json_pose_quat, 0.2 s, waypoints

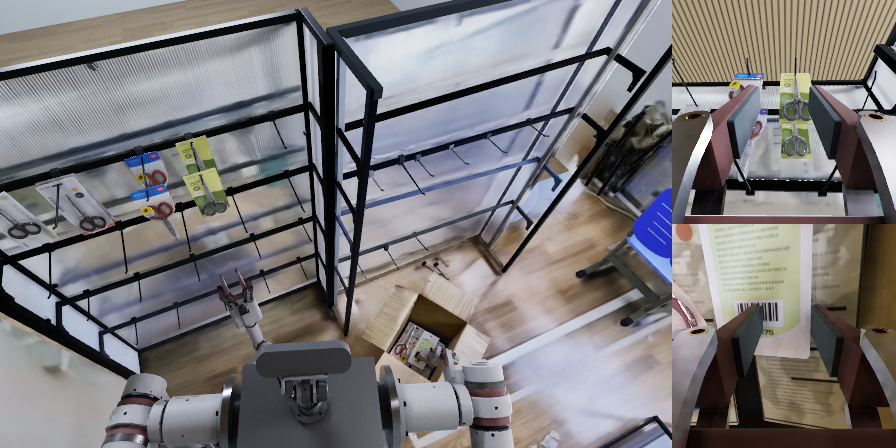R 328 -489 139, 12 -3 -99, -64 -77 -6, 37. L 391 243 996, 36 15 92, 36 -93 1, 39. Camera -124 -36 1995, 57 -4 -82, -5 -100 1
{"right": {"position": [0.328, -0.489, 0.139], "rotation": [0.009, -0.938, 0.340, -0.063], "gripper": 0.037}, "left": {"position": [0.391, 0.243, 0.996], "rotation": [0.179, -0.195, -0.043, -0.963], "gripper": 0.039}}

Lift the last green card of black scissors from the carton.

{"right": {"position": [0.328, -0.489, 0.143], "rotation": [0.011, -0.939, 0.338, -0.062], "gripper": 0.025}, "left": {"rotation": [0.178, -0.193, -0.040, -0.964], "gripper": 0.040}}
